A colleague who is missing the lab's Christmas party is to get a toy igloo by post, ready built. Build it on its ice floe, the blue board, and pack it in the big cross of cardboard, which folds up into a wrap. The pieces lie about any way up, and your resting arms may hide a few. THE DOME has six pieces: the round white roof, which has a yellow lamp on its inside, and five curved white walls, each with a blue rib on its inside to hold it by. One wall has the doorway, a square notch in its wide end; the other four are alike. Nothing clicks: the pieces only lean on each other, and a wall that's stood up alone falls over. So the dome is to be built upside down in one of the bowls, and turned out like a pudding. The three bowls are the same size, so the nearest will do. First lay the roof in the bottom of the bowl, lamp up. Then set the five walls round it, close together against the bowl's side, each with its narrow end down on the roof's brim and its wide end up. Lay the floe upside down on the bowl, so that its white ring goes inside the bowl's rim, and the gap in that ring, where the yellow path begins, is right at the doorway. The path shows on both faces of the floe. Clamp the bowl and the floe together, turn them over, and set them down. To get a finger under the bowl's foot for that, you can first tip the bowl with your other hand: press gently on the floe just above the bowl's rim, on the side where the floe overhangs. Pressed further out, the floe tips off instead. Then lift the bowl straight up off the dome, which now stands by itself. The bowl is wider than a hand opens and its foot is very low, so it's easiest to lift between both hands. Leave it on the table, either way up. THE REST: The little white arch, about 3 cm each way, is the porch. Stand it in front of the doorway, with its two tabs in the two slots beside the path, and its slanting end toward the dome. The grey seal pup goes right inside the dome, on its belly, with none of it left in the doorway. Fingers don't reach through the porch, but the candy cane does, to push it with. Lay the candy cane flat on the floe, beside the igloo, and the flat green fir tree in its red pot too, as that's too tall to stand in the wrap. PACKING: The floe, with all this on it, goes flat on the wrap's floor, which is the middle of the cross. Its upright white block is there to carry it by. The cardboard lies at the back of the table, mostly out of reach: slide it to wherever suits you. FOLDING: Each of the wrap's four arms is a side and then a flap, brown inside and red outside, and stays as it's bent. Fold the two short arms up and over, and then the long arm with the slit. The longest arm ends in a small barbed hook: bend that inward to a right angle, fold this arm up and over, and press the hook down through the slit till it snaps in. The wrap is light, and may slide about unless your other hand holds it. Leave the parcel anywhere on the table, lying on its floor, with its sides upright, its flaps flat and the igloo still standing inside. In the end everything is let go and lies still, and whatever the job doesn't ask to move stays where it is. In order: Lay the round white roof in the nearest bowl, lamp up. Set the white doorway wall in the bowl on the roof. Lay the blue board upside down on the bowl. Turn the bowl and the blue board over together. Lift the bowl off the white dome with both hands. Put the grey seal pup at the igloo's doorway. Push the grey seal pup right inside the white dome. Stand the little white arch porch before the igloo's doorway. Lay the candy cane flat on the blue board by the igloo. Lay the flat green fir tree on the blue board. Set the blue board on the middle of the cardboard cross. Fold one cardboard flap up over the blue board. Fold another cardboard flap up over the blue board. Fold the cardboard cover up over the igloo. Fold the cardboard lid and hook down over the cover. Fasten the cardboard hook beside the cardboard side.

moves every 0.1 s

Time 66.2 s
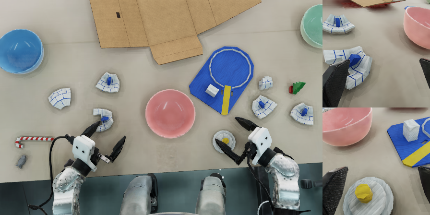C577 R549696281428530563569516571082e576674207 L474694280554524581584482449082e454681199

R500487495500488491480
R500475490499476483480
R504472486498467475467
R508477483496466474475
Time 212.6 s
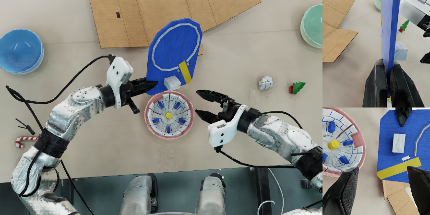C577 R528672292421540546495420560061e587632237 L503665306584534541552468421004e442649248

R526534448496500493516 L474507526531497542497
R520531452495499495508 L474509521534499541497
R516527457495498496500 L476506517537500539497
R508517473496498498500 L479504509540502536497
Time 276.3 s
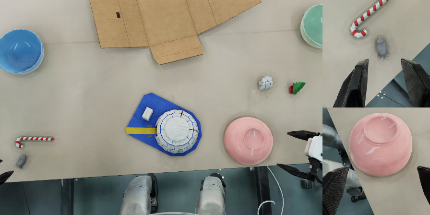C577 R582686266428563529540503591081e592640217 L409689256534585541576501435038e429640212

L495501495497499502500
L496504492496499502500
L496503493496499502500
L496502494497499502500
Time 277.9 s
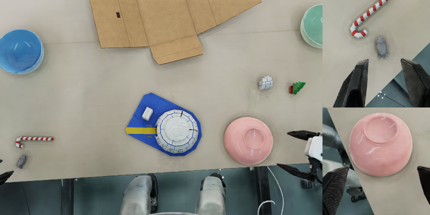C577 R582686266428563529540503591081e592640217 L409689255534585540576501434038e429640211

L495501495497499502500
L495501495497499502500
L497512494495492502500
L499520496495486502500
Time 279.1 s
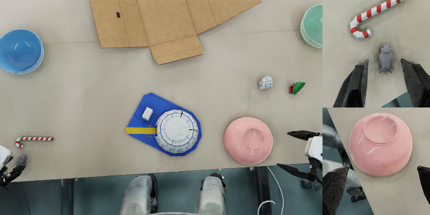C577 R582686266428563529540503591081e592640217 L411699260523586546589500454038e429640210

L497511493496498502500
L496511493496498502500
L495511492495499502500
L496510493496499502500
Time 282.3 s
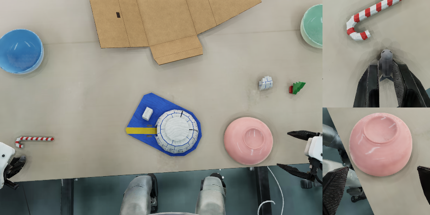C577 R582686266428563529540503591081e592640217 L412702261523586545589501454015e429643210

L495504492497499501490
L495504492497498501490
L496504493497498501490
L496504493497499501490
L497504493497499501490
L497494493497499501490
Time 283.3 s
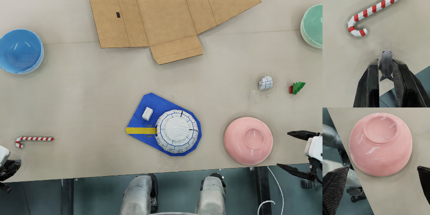C577 R582686266428563529540503591081e592640217 L412695259526587541588497453015e429636211

L508483509500503493490
L509493505499503493490
L508499500497504494490
L510502499496506494490
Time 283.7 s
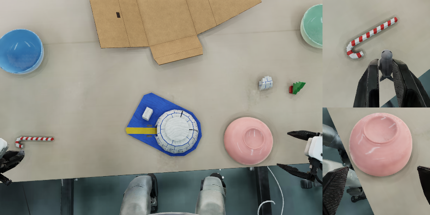C577 R582686266428563529540503591081e592640217 L417689264537583543584490447015e429636214

L512504499495507494490
L521508498493510494490
L528508500493513494490
L544508505495520494490
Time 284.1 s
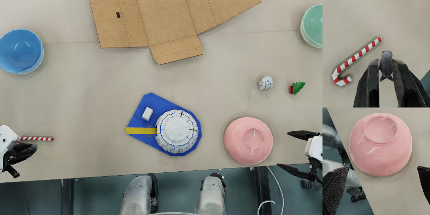C577 R582686266428563529540503591081e592640217 L427689269550578536574483435015e429641217

L555508508496525495490
L564510508497528498490
L567511507499529501490
L568513505501529505490
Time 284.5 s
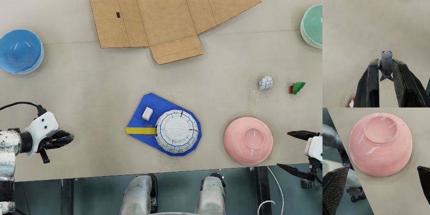C577 R582686266428563529540503591081e592640217 L451691274564575517546481413015e430648224

L566513506503528507490
L560513504504525509490
L554513503504523511490
L544513502504519512490
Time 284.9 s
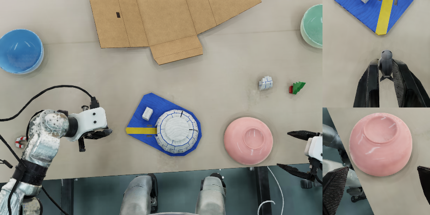C577 R582686266428563529540503591081e592640217 L473693278561579502517489402015e434654234

L539512502505517511490
L531512502505514510490
L528511502505512510490
L515508502504507507490
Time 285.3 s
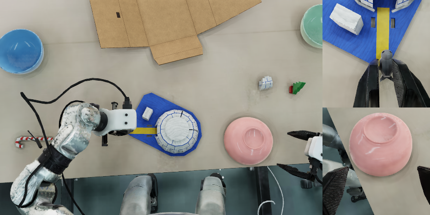C577 R582686266428563529540503591081e592640217 L485697279552585497501496400015e439656242

L505504500502503504490
hold
hold
hold
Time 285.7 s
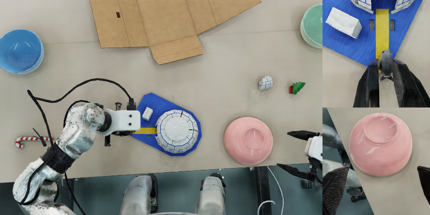C577 R582686266428563529540503591081e592640217 L486698279551586496499496400015e440657243

hold
hold
hold
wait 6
L508502500
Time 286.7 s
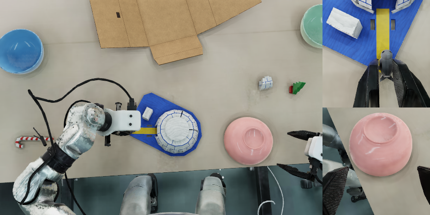C577 R582686266428563529540503591081e592640217 L486698279550587497499497400015e441657244

L515504500501500501490
L519505499502501501490
L517505499
L514504499
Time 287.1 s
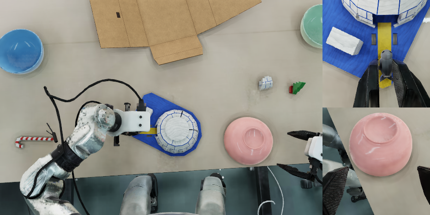C577 R582686266428563529540503591081e592640217 L492699279549587498498499400015e443658246

L509503499
L507503499
L508502499501501500490
L510502499
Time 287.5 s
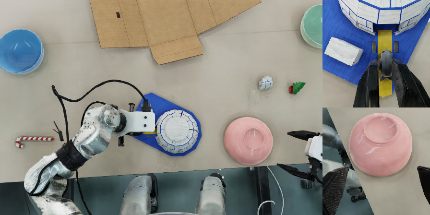C577 R582686266428563529540503591081e592640217 L494700279549587499498499400015e445659247

L510502499
L510502499
L507502499
L505501500
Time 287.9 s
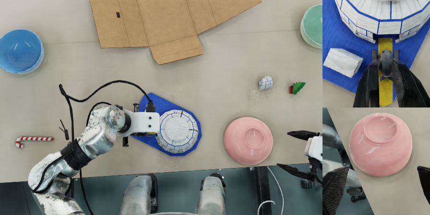C577 R582686266428563529540503591081e592640217 L497700279548587499498500400015e446660248

L503500500
L502500500
hold
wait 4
L504502499
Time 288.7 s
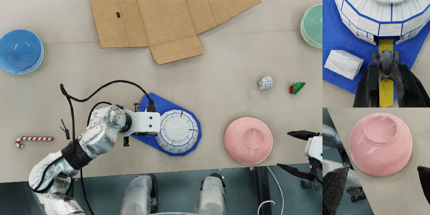C577 R582686266428563529540503591081e592640217 L497700279549587499498500400015e447660248

L507503499
L508504499
L506504499
L506504500
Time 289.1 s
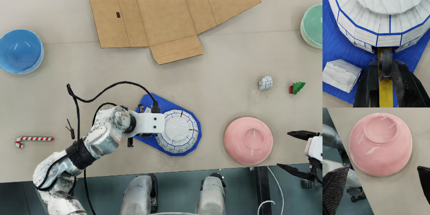C577 R582686266428563529540503591081e592640217 L500701279549587498497500400015e448661249

L506504500
L503504499
L500503499
L499503499500500500514
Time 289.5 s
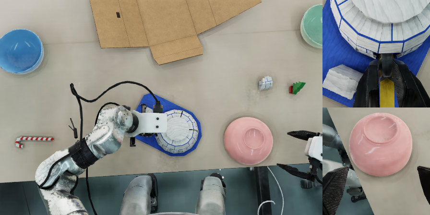C577 R582686266428563529540503591081e592640217 L501702279549587499497501400016e449661249

L499503499500500500514
L499503498499500500510
L499503498
L499503498
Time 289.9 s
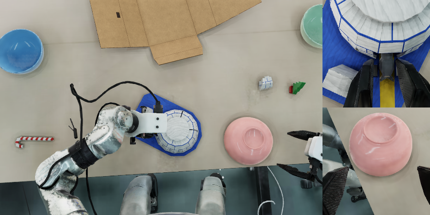C577 R582686266428563529540503591081e592640217 L501702280549587499497501400026e449661249

L499503498
L499503498
L499502498
L499502498
L499502498
L499502498
L499502498
L499502498
L499502498
L495497499
L491491499
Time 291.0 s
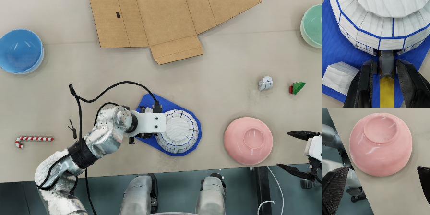C577 R582686266428563529540503591081e592640217 L500702279548588499498500400026e448661248

L487488499500499493500
L487486501501499487500
L486487502502498479500
L487487504502498475500
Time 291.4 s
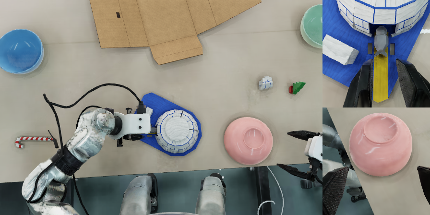C577 R582686266428563529540503591081e592640217 L493700278561579499502498400027e442662242

L487489505503497473491
L488489507504498472491
L491493507504497473484
L494497507504497473488
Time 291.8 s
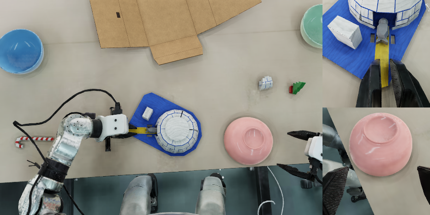C577 R582686266428563529540503591081e592640217 L489700278582557504506498400009e440666234

L499500504503498479488
L500501504503498485494
L503501502502499492500
L507501501501499496500
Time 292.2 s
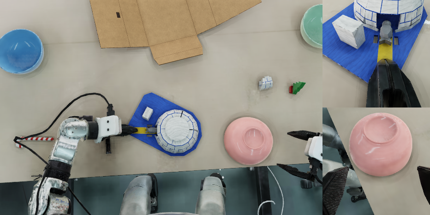C577 R582686266428563529540503591081e592640217 L489702279590543507508499400000e443671233

L505500500
L504499499
L502499499
L502499498
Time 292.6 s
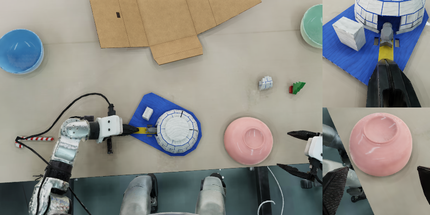C577 R582686266428563529540503591081e592640217 L490702280590543508509500400000e443671233

L502499499
L502499499
L502499499
L502499499
L502499499
L502499499
L502499499
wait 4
L503499500
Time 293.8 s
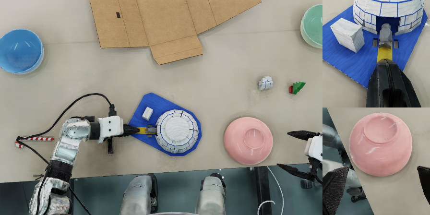C577 R582686266428563529540503591081e592640217 L491702279590543507508500400000e443671233

L506499501
L506500501
L506501500
L507500501
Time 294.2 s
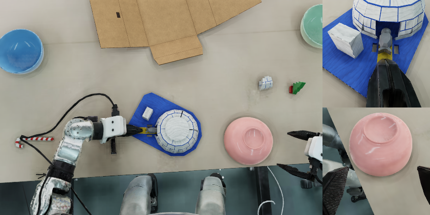C577 R582686266428563529540503591081e592640217 L493702279591542507508499400000e444672233

L507500501
L507501501
L507500501
L506500501
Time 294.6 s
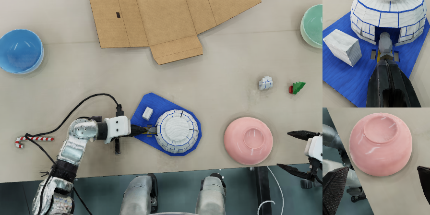C577 R582686266428563529540503591081e592640217 L496702279591542507508499400000e444672233

L506500501
L507500501
L507500501
L507500501
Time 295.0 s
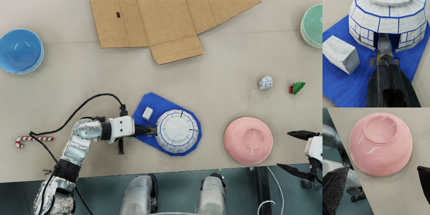C577 R582686266428563529540503591081e592640217 L498702279591542507508499400000e445673233

L507500501
L506500501
L507500501
L507500501
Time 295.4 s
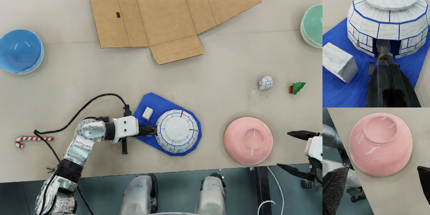C577 R582686266428563529540503591081e592640217 L501702279591542507508499400000e446673234

L508500501
L508500501
L508500501
L508499501
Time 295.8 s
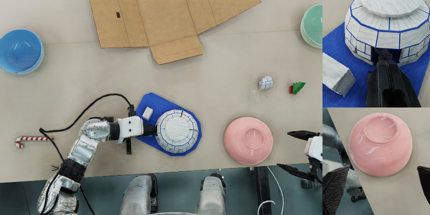C577 R582686266428563529540503591081e592640217 L504702279591542507508499400000e446674234

L508500501
L508500501
L505500501
L502500501
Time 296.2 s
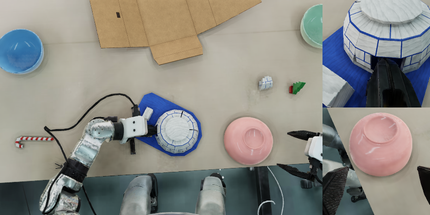C577 R582686266428563529540503591081e592640217 L506702279591542507509499400000e447674235

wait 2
L496500501
L491499501
L485499502
L481498503
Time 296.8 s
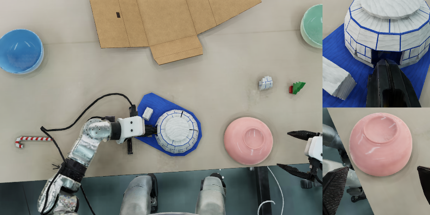C577 R582686266428563529540503591081e592640217 L503702279590543507508500400000e446673235

L477497503
L476496503
L477496503
L481496503
